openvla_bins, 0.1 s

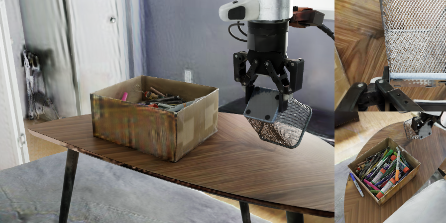R 196 -13 796, 7 93 35, 68 22 -70, 72. Camera 381, 0 -94 -35

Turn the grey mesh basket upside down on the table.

129 126 129 118 125 138 95
